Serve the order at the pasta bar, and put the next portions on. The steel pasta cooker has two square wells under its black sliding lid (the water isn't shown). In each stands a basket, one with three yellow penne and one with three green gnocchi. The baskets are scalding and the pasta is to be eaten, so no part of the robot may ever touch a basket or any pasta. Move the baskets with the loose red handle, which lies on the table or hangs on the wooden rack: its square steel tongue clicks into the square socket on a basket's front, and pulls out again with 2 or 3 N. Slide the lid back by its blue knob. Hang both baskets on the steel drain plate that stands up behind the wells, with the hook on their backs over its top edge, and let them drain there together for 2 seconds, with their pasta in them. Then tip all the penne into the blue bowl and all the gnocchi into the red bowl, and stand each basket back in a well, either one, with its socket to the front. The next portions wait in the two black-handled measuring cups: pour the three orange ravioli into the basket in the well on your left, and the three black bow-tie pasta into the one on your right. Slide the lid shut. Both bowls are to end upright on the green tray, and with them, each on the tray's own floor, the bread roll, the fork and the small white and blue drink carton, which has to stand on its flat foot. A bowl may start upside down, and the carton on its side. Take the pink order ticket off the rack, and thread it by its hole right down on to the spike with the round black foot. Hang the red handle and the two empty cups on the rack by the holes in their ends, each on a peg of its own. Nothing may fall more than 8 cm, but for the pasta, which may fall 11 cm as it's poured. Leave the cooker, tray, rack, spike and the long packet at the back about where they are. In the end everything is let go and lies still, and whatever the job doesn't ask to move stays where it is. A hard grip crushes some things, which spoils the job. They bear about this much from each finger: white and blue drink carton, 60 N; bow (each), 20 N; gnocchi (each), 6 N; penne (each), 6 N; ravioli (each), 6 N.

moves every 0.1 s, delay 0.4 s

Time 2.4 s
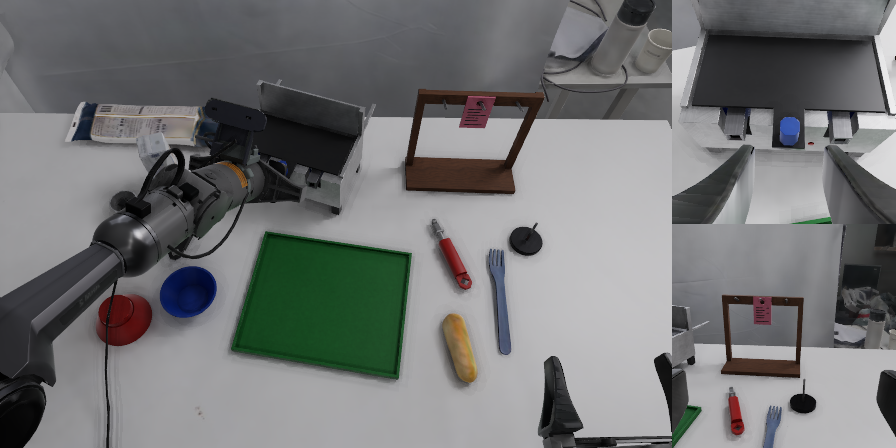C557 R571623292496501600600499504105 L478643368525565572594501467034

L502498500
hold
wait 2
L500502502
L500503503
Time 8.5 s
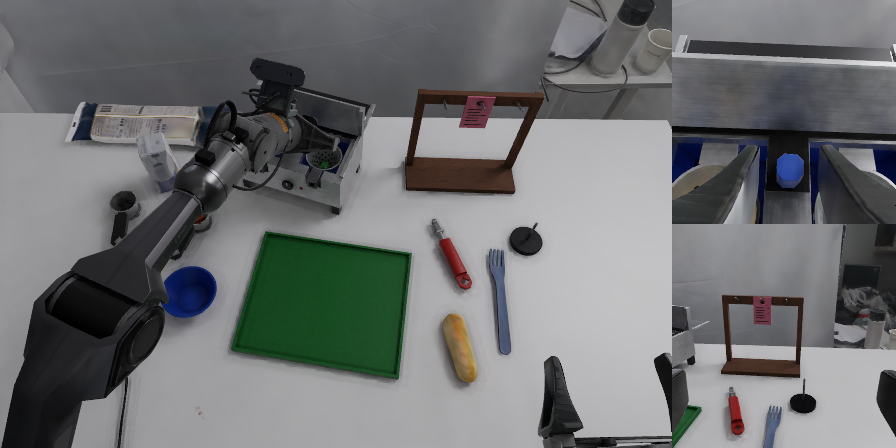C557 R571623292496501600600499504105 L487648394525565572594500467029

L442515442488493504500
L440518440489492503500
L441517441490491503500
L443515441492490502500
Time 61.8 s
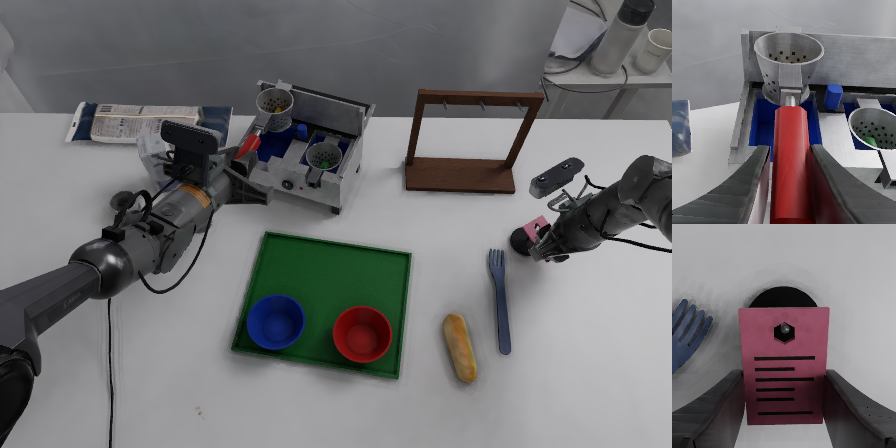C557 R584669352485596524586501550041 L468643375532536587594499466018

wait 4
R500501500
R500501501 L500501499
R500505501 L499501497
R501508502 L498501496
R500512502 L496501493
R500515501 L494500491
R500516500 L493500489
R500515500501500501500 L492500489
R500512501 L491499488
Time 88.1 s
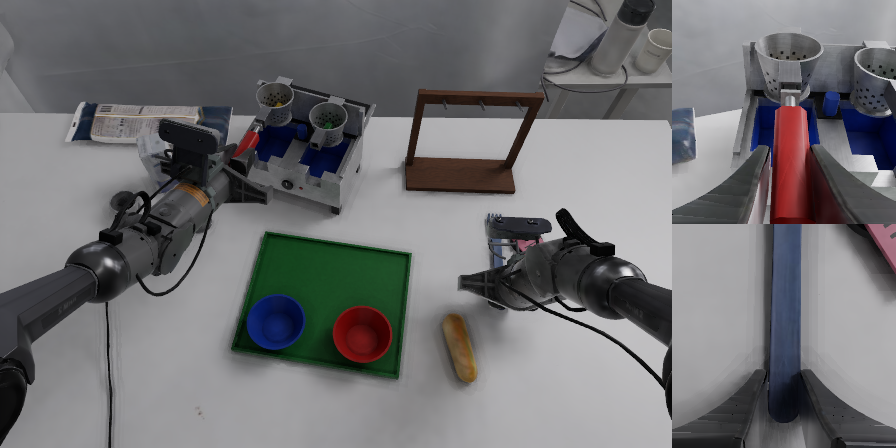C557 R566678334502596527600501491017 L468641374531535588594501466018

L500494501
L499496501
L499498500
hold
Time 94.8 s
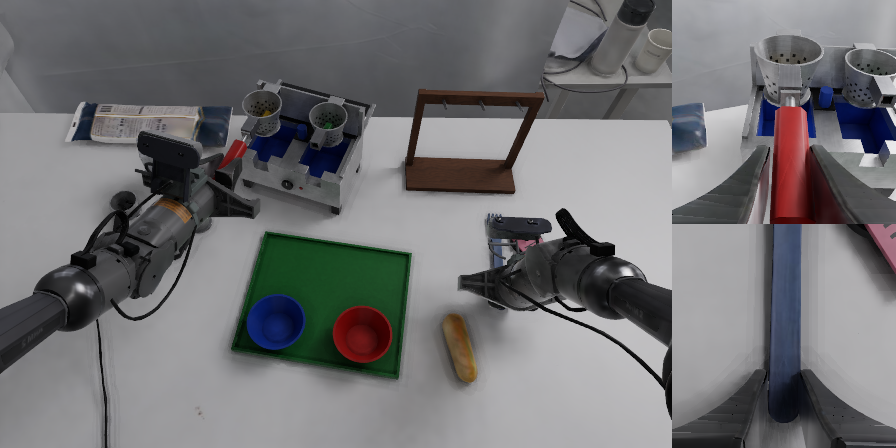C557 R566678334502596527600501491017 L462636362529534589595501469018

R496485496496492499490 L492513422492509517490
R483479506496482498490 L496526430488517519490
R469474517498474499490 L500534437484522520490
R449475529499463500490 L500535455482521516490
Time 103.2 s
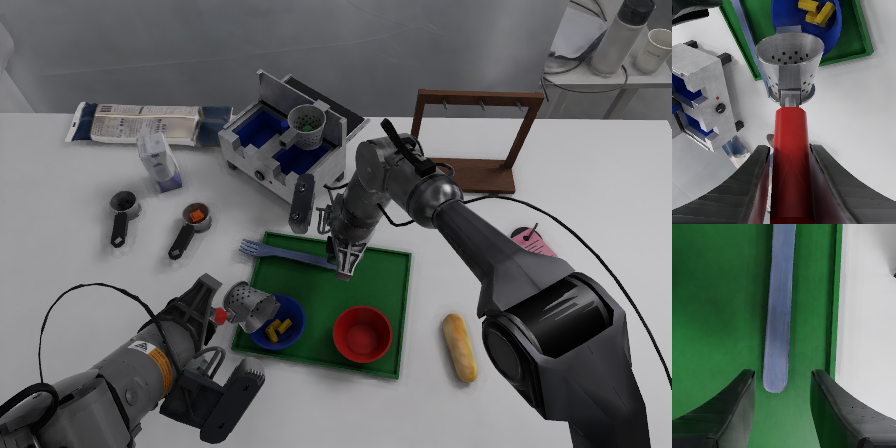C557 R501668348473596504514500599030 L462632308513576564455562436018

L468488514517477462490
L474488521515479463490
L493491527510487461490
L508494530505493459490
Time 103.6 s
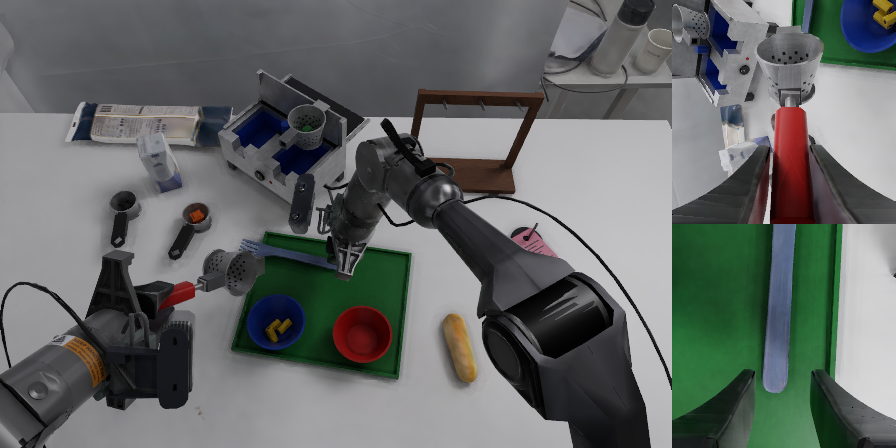C557 R501668348473596504514500599030 L451627310521559578502579439018

L513494536502496463490
L511497531498499470490
L509500538494500468490
L507500554490501464490
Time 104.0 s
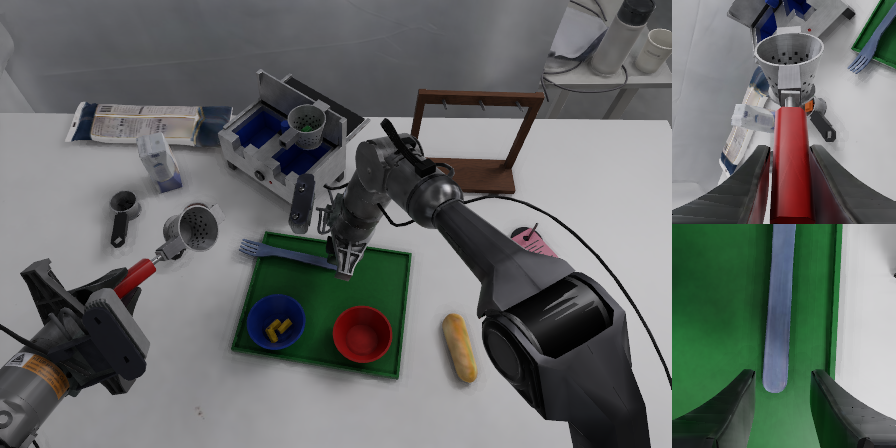C557 R501668348473596504514500599030 L443628317521542588545576453018

L505498569488501459490
L503498577489503461490
L502499579490505465490
L503500576493506472490
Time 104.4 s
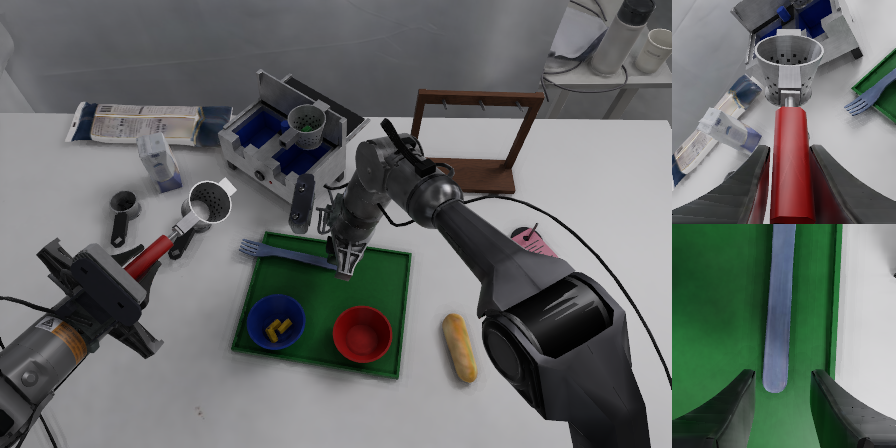C557 R501668348473596504514500599030 L445634330531543585568552449018

L504501573496507477490
L510500559499507483490
L516499548501506487490
L518496533503504491490
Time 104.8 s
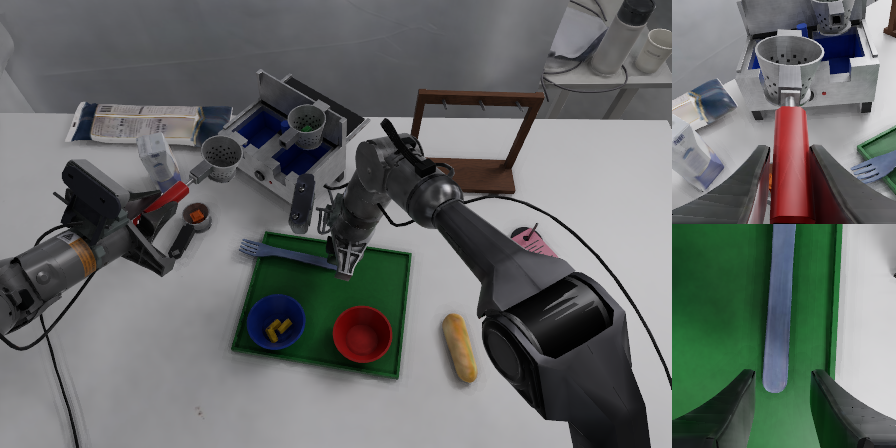C557 R501668348473596504514500599030 L444640356547542578581515443018

L520493525504503494490
L517489515504502495490
L512489510504501496490
L506489506503500496490
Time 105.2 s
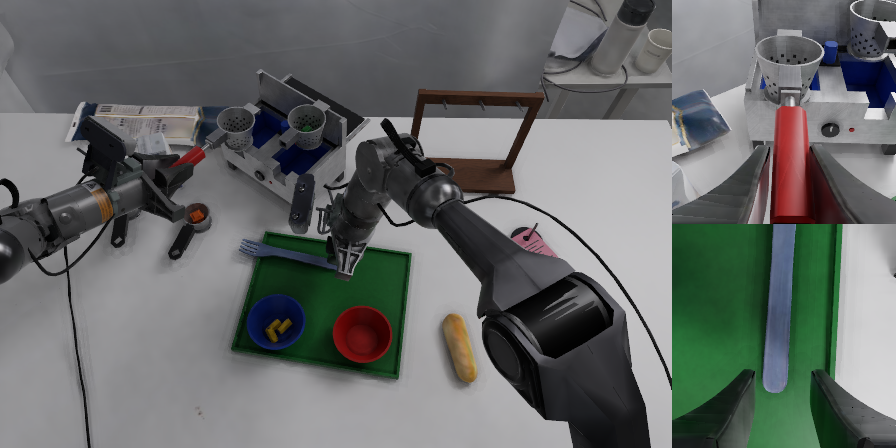C557 R501668348473596504514500599030 L446646373555539574579502439018

L503488505503500496490
L502487505503500497490
L502485505504500497490
L502485505504500496490
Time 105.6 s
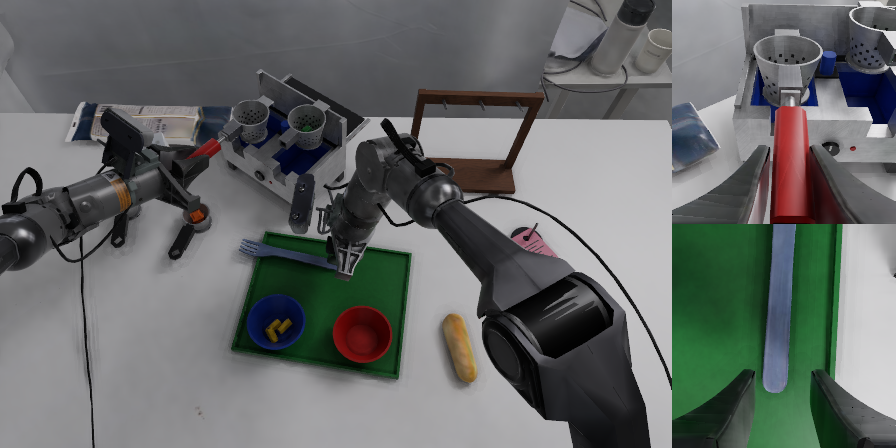C557 R501668348473596504514500599030 L450647376557538573578502438018

L502485504504500496490
L503487503504500497490
L502490502503501498490
L502493501
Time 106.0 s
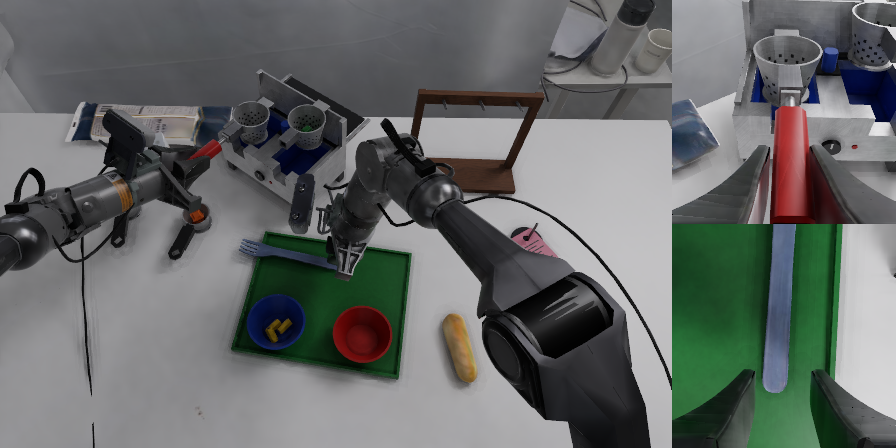C557 R501668348473596504514500599030 L450647377557538573578501438018

L502495500
hold
hold
hold
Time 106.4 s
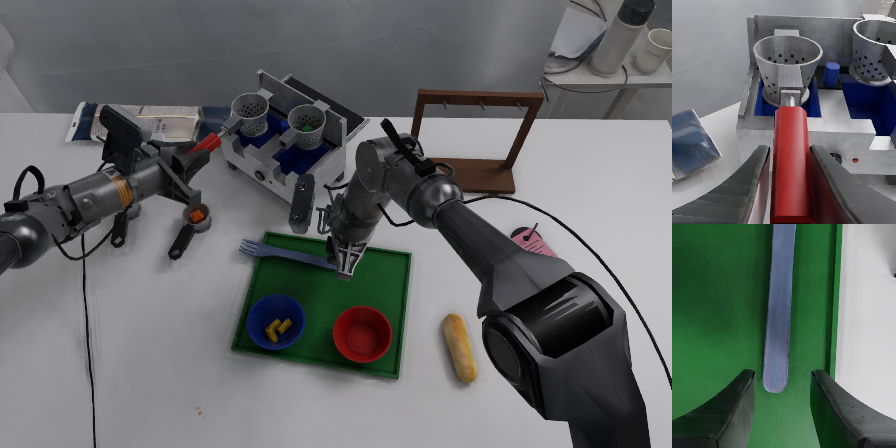C557 R501668348473596504514500599030 L451644378558534574579501438018

L499500500
L499501500
L499504501
L499506501500502500490
L498512503
L498516504500502499490
L497522503
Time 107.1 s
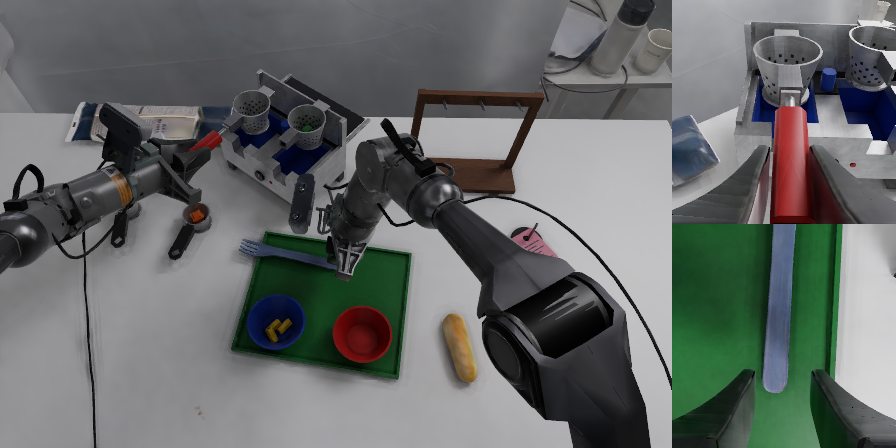C557 R501668348473596504514500599030 L451644378558534574578501438018

L496524502
L497524502
L498526500
L498527498497499500490
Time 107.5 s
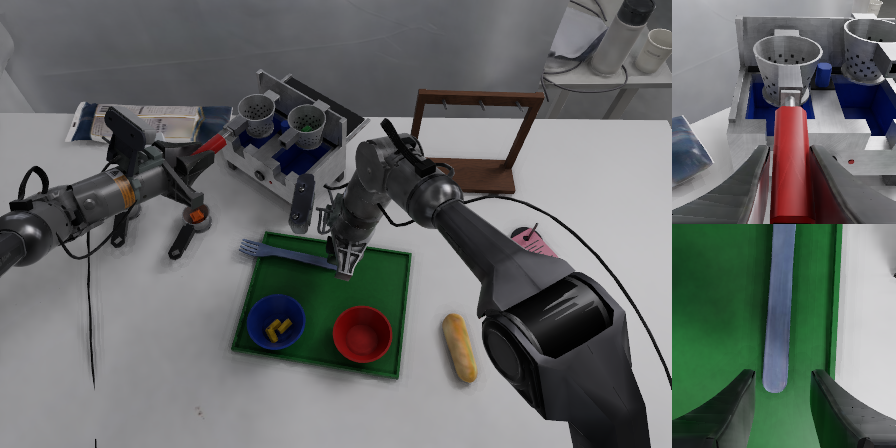C557 R501668348473596504514500599030 L452648378561533572576501435018

L498526497496499500490
L499521497495500501490
L500518498496500501490
L500514498496500501490
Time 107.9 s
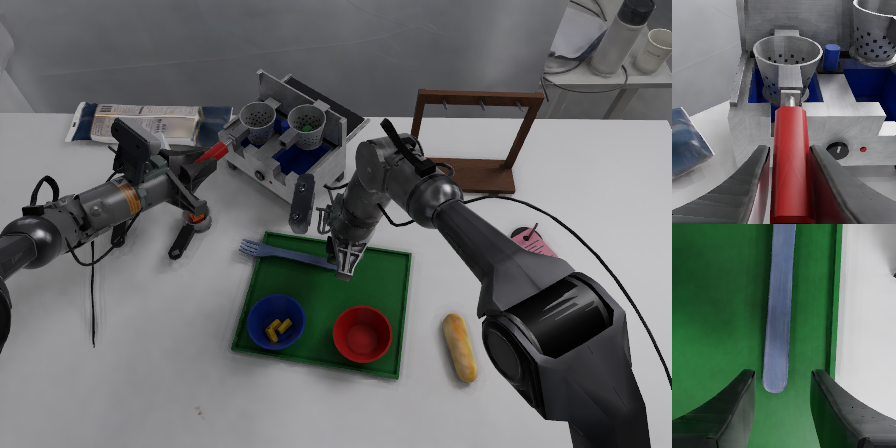C557 R501668348473596504514500599030 L451653379561532573576502435018

L499512498497500501490
L499509498497499501490
L499508498
L498508498
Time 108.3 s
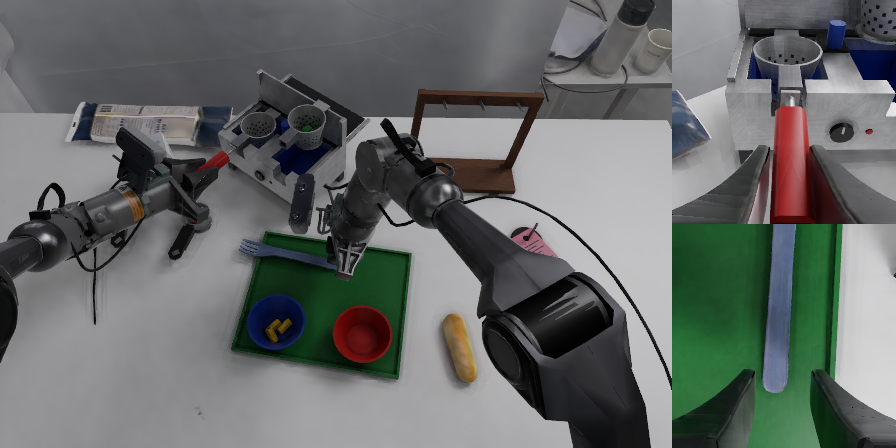C557 R501668348473596504514500599030 L451657379560534572576501435018

L499508498
L499507498
L500506498
L500505498
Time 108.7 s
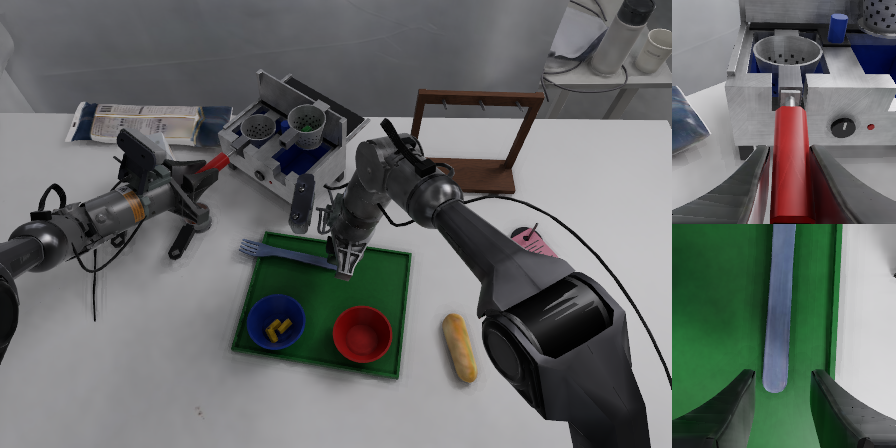C557 R501668348473596504514500599030 L451658379560535572577501436018

L500504498
L500502499
hold
hold
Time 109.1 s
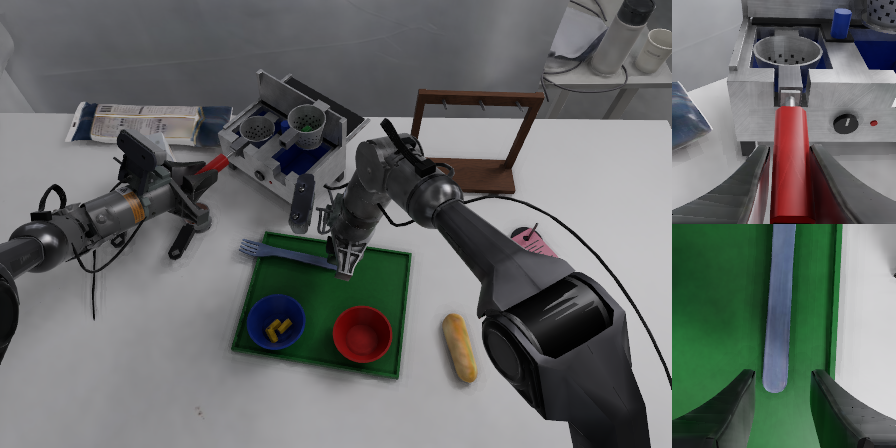C557 R501668348473596504514500599030 L450659379559536572577501436018

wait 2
L498500498
L496500496
L494500494
L493499492
L491498492
L490498491
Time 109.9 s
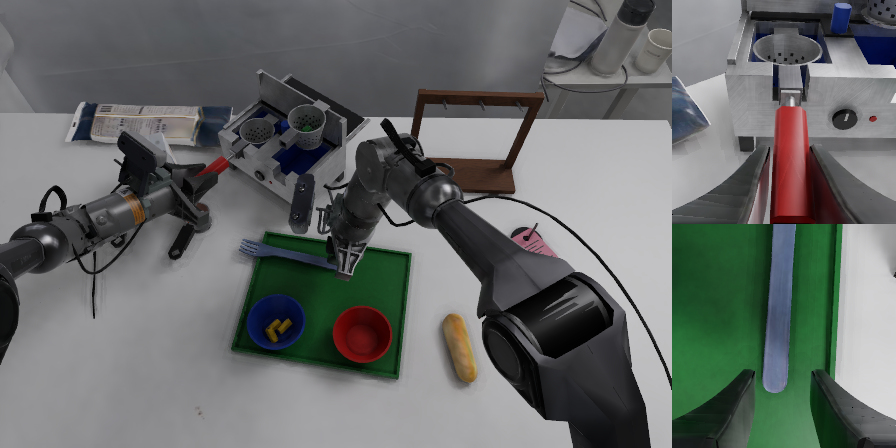C557 R501668348473596504514500599030 L450660378559537572577500436018

L489498490
L488498489
L486497488
L485496487502499501490
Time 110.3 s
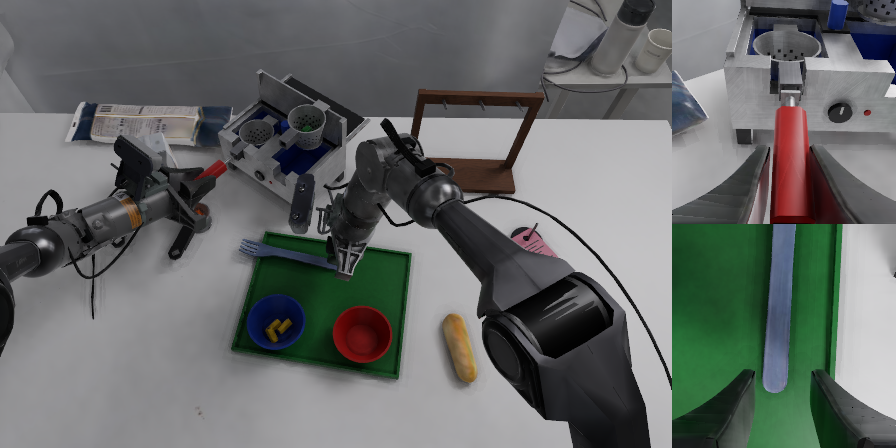C557 R501668348473596504514500599030 L449660376560536571577498436018

L493490487502497501490
L503482487503495501490
L524470484504496500490
L543463480504497500490
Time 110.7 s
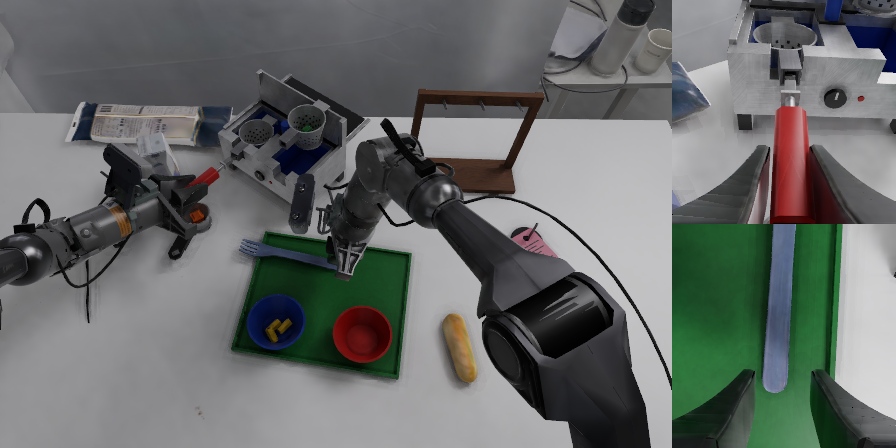C557 R501668348473596504514500599030 L446660372560537571577498436018

L551464478503500500490
L550468479503501499490
L535479490
L522487500
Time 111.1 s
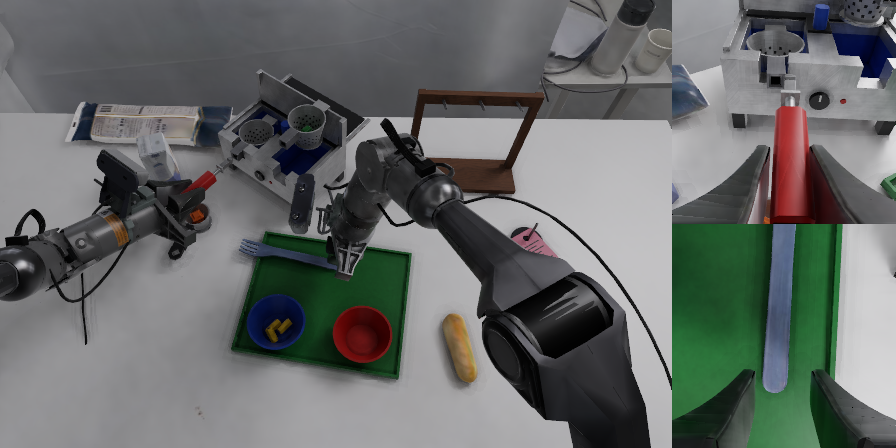C557 R501668348473596504514500599030 L452653366557536574579499439018

L509494505
L503494507
L500493507
L500494505
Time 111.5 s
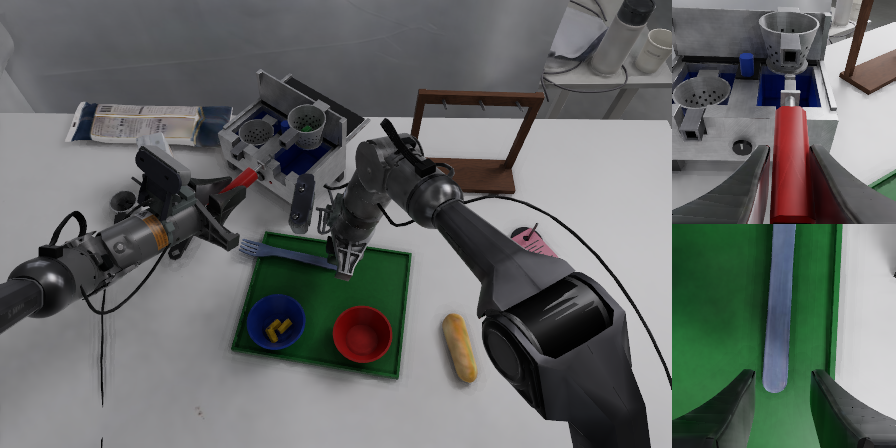C557 R501668348473596504514500599030 L468646361560534573577499437018

L499495504
L499495504
L499495504
L499496504
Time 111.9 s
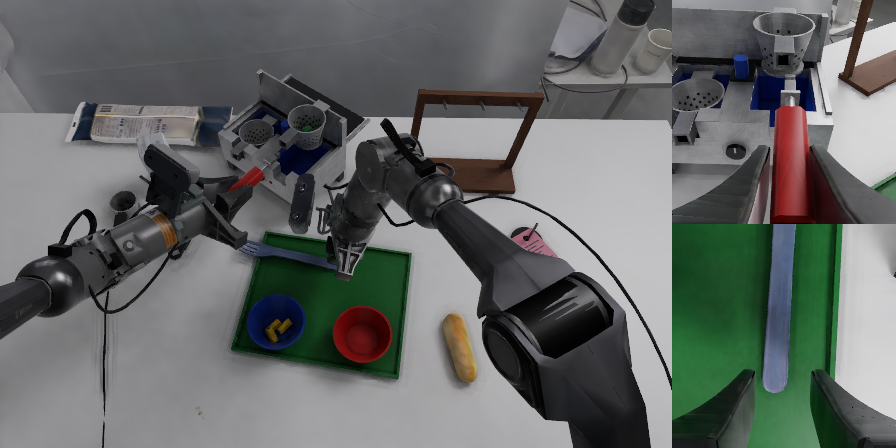C557 R501668348473596504514500599030 L468645362559534573578500438018

L500497503
L500498501
hold
hold
hold
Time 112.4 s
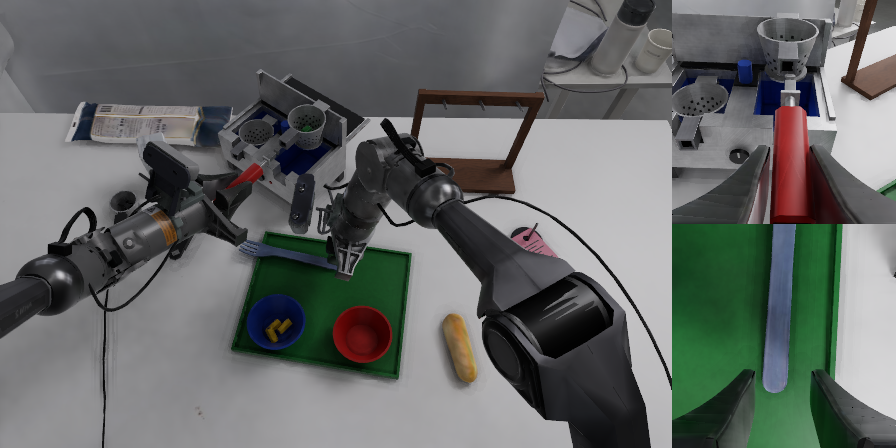C557 R501668348473596504514500599030 L468644363558533574579501438018

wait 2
L501500501
L501500502
L502500503
L502500503
L503501503
L502502504
L502503504
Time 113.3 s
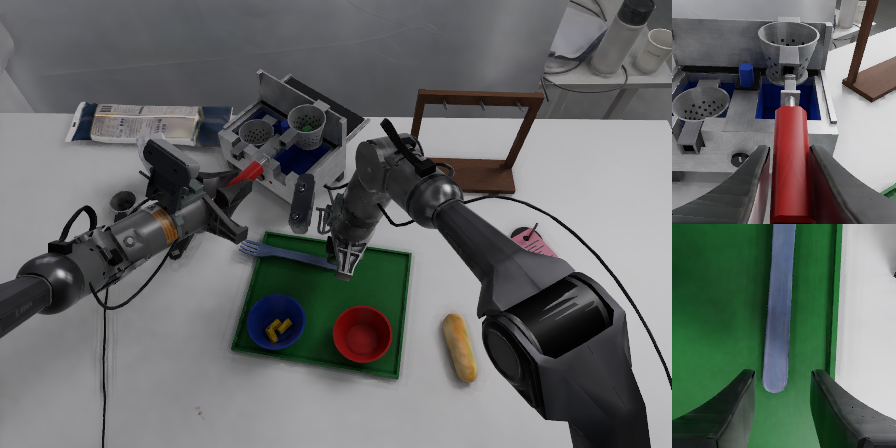C557 R501668348473596504514500599030 L468643363558533575579501438018

L503503504
L503503503
L503502504
L503502504
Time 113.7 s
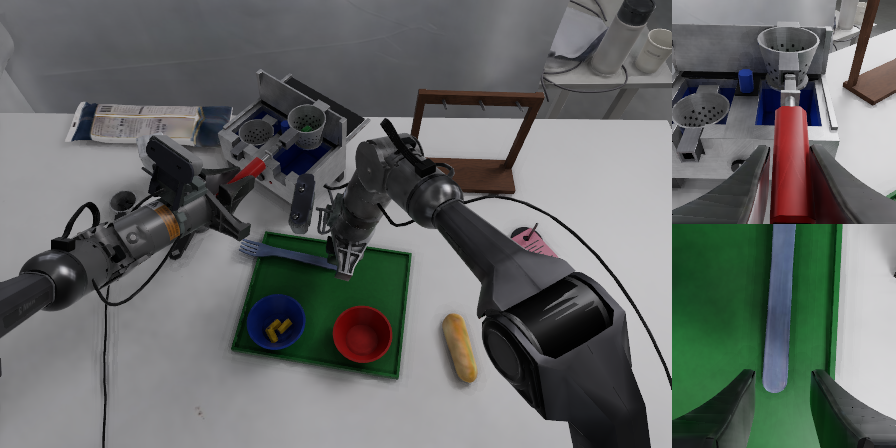C557 R501668348473596504514500599030 L469643364558533575579502438018

L503501503
L502501502
L501501502
hold
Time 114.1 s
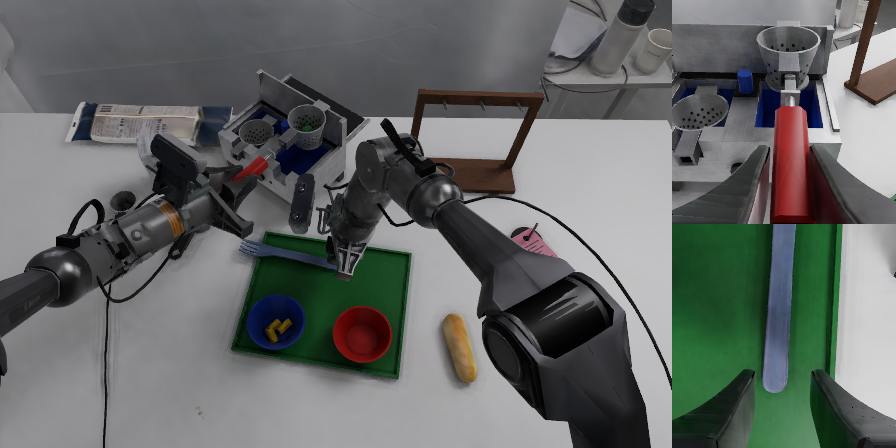C557 R501668348473596504514500599030 L470644366558533575579503438018

hold
hold
hold
hold
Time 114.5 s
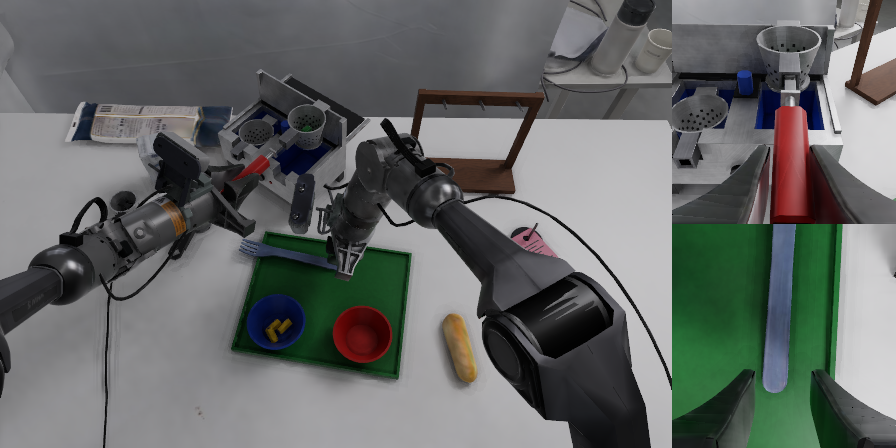C557 R501668348473596504514500599030 L470644366558534574578503438018

hold
hold
L501500500
L502499501
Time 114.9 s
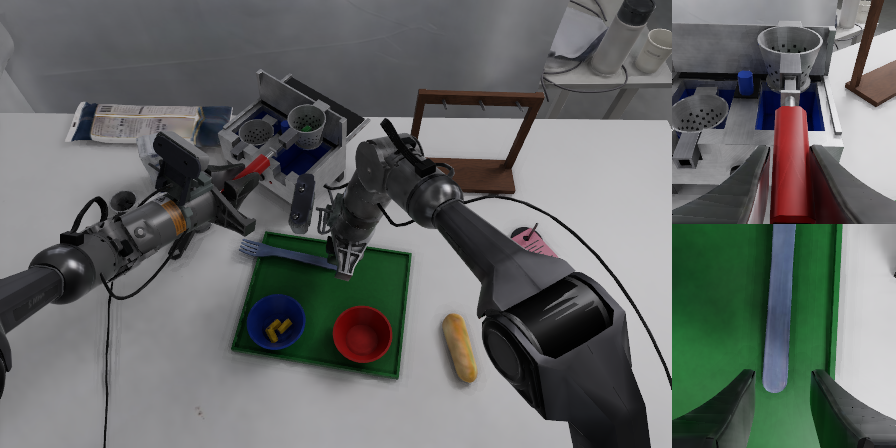C557 R501668348473596504514500599030 L470644366558534575579502438018

L503499503
L504499505
L505499506
L505499506
L505499506
L505499505
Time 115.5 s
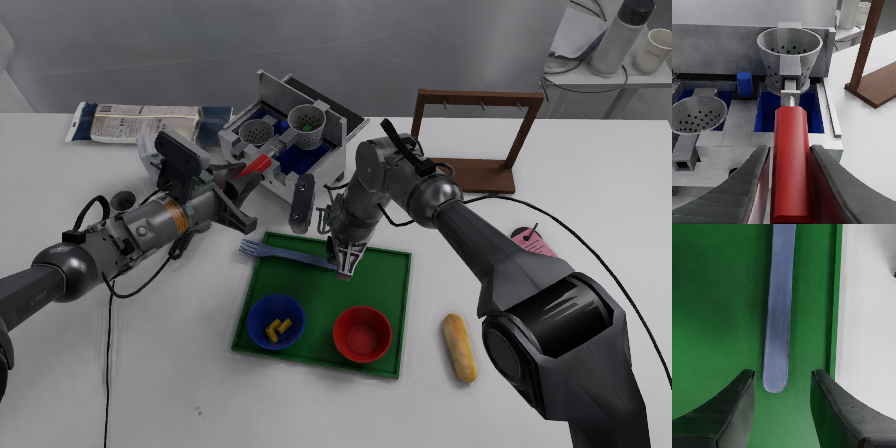C557 R501668348473596504514500599030 L471644367558533574579501438018

L504500504
L503501503
L504501502
L504501502
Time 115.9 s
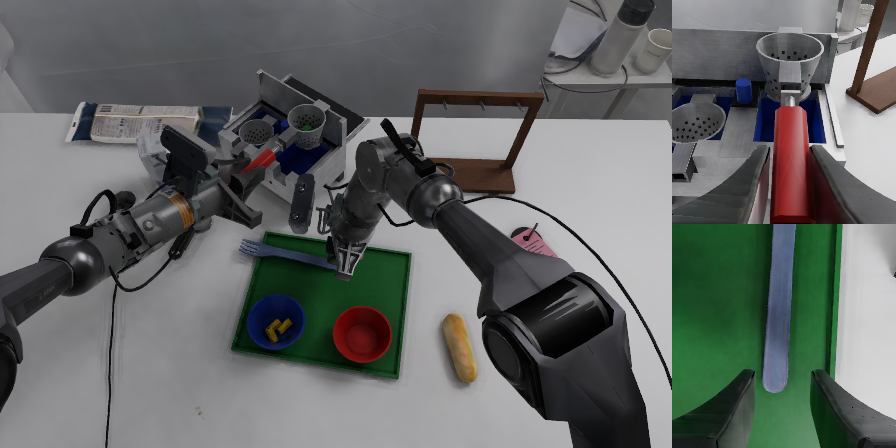C557 R501668348473596504514500599030 L472643369558533575579501439018

L504501501
L504501501
L503500501
L503498500
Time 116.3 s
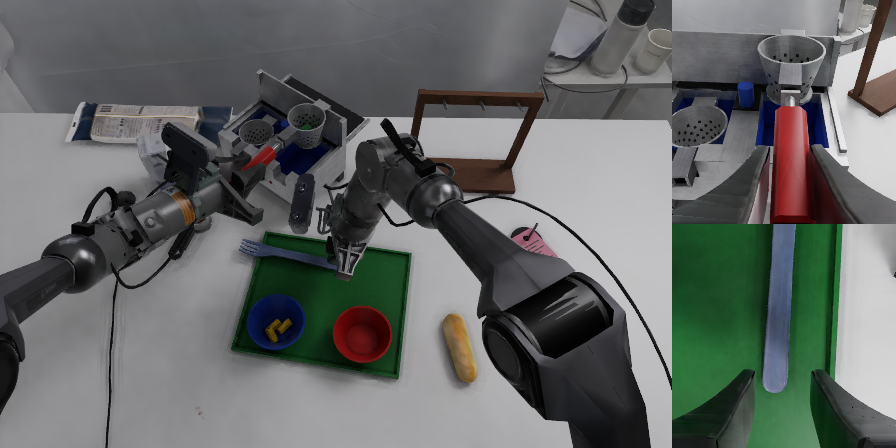C557 R501668348473596504514500599030 L472643370557533575579501439018

L502496500
L501492499
L501488499
L500484499502500500490
L498481499
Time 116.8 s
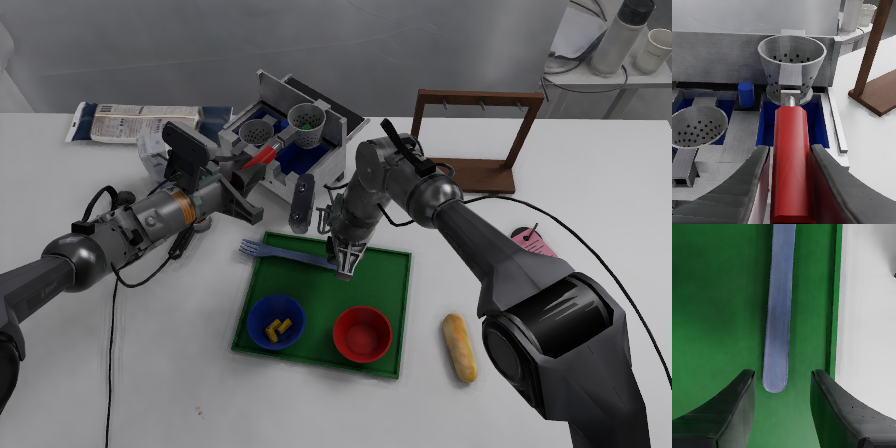C557 R501668348473596504514500599030 L472643370557534575579501439018

L498481499
L498482499
L498485499
L498488499
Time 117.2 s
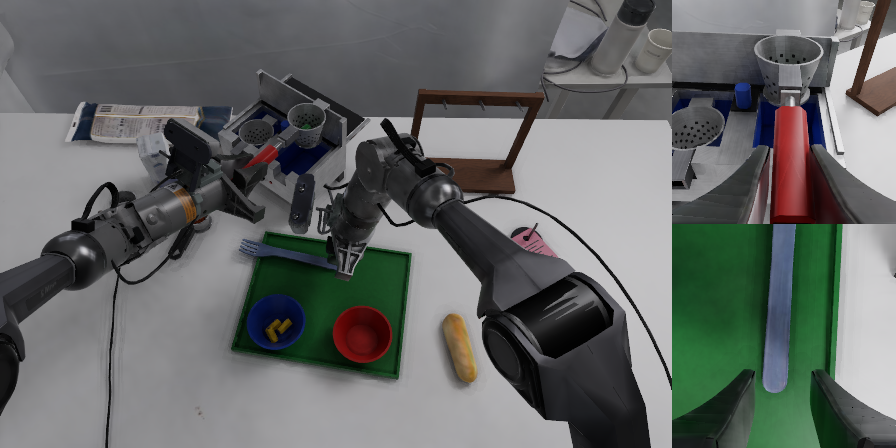C557 R501668348473596504514500599030 L473642370557535574579500439018

L498489499
L498489499
L498491500
L499495500
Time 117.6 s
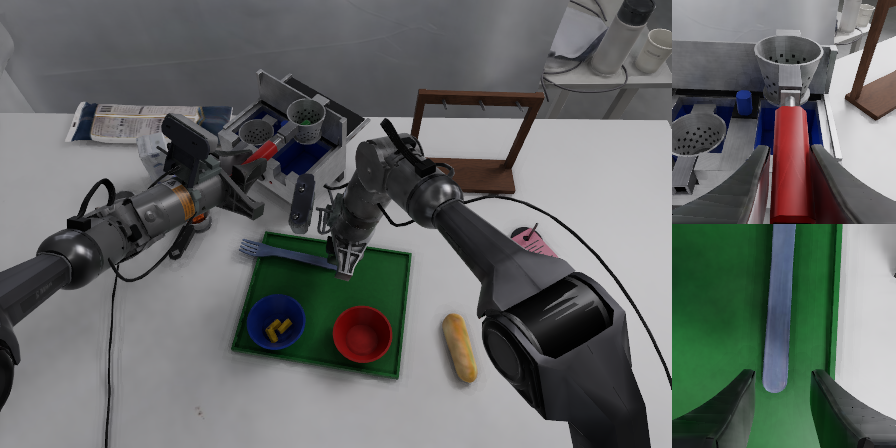C557 R501668348473596504514500599030 L473641370558534574579500439018

L499498500
hold
hold
L499499499
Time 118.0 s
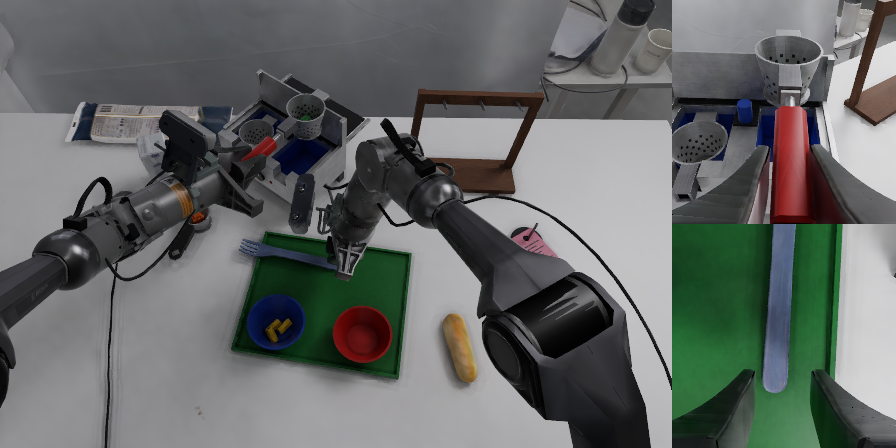C557 R501668348473596504514500599030 L473638370558533575579501438018

L498498497
L494498491500501499490
L489499485
L479503476
L472506469497499500490
L467500466496492502490
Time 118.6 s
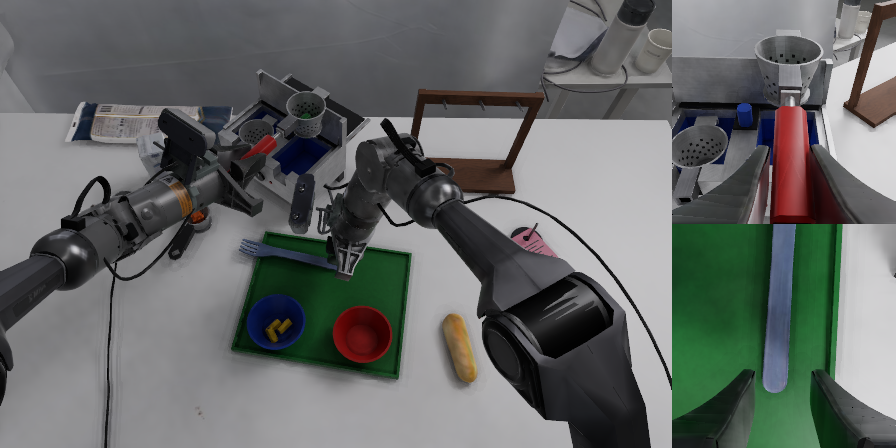C557 R501668348473596504514500599030 L472636369558532575579502438018

L466493465495487503490
L473473464496481502490
L479457464497476500490
L492447458498477499490
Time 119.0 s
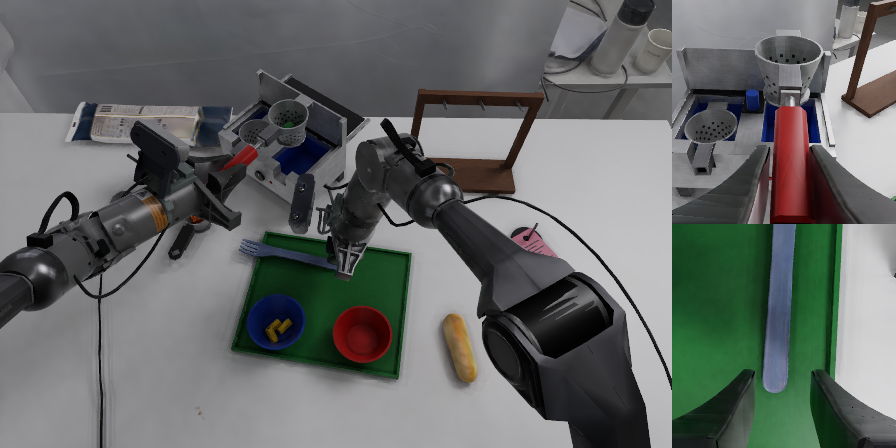C557 R501668348473596504514500599030 L464635360556533576580501440018

L502443452498481498490
L511448445497489498490
L516451441495495498490
L525461435493505498490
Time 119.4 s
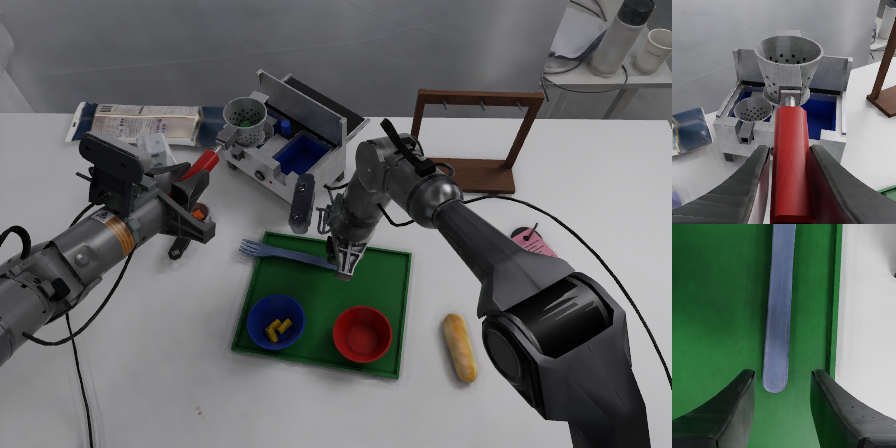C557 R501668348473596504514500599030 L457619348537534587591505460018

L531470430492511497490
L536488429490518497490
L540501430488521498490
L540522437485521498490
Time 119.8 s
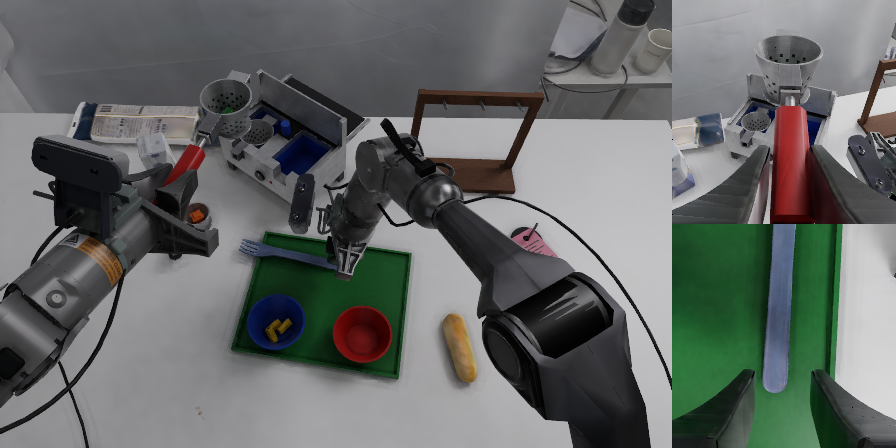C557 R501668348473596504514500599030 L463600329531534589594500467018

L539537443483520498490
L535555455481516499490
L534569463480512499490
L530577472480508501490
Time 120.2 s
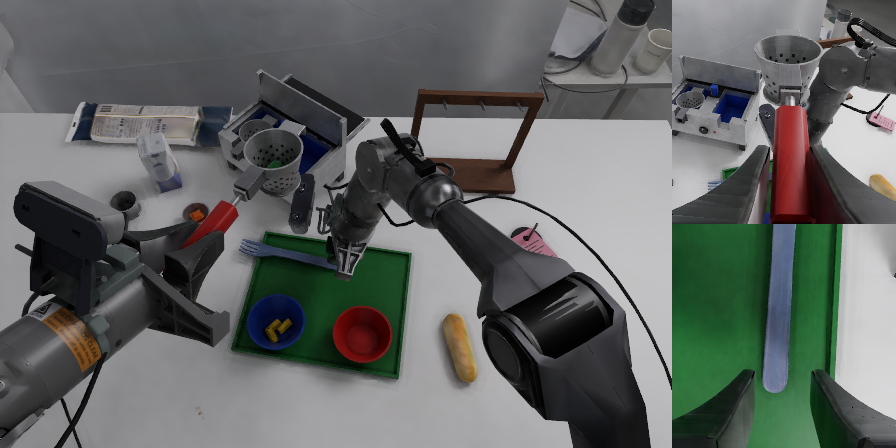C557 R501668348473596504514500599030 L477596305551541576585491448018

L529582478481506502490
L522577483483504504490
L515571486485503505490
L510549490489502503490
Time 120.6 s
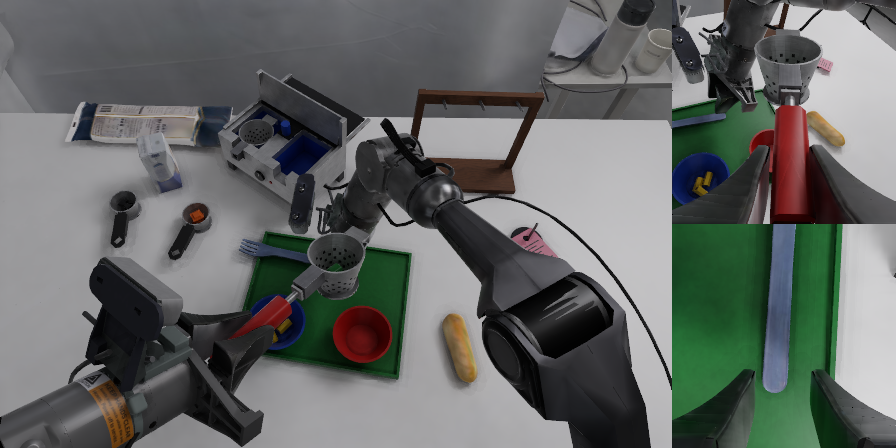C557 R501668348473596504514500599030 L487614292562553557576477439018

L507532493493501502490
L505517496496501501490
L503511497
L502509497
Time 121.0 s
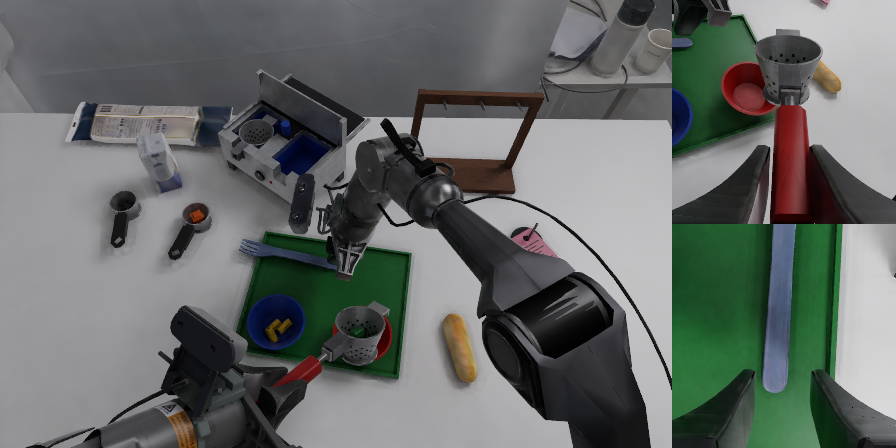C557 R501668348473596504514500599030 L492636287561565546576470442018

L501509498
L501509498
L501509498
L500508499
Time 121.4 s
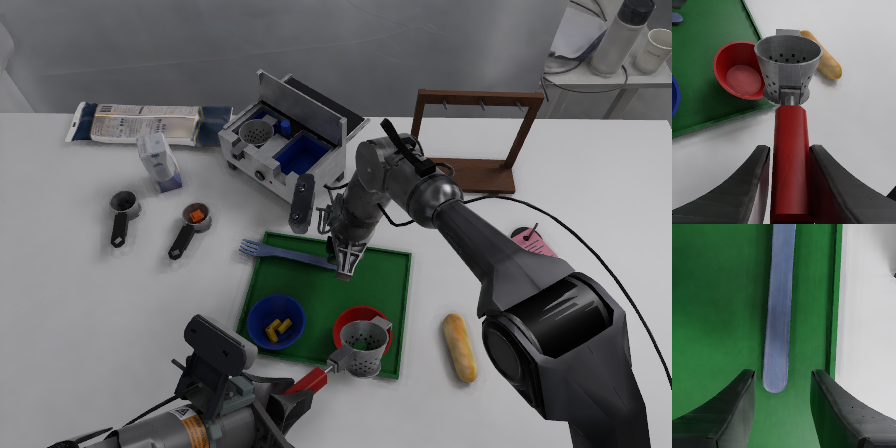C557 R501668348473596504514500599030 L493638287561565544575468443018

L500506499
L500503499
hold
hold
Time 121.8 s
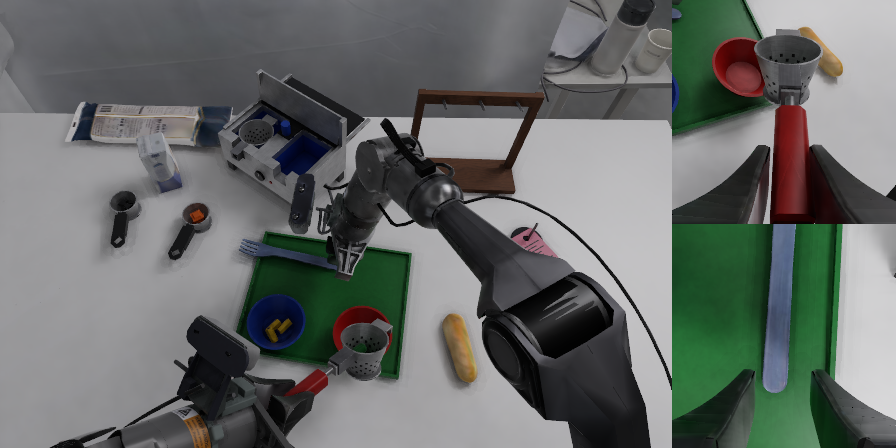C557 R501668348473596504514500599030 L493640286561566543575468442018

hold
L500501499497498499490
L501503498493496499490
L502505498486492499490
L504505500480488499490
L509498503475485498490
L513493506472483497490
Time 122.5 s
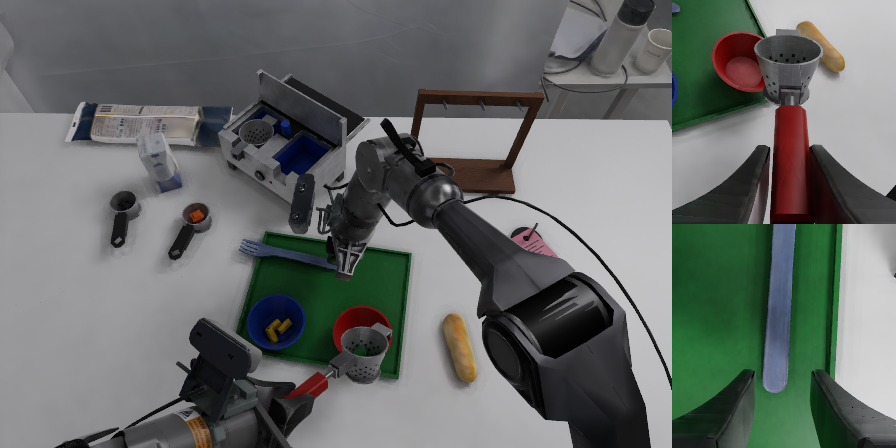C557 R501668348473596504514500599030 L493641286561567542576467444018

L515488509470483495490
L514485511470483493490
L512485513472484492490
L510486514474485491490
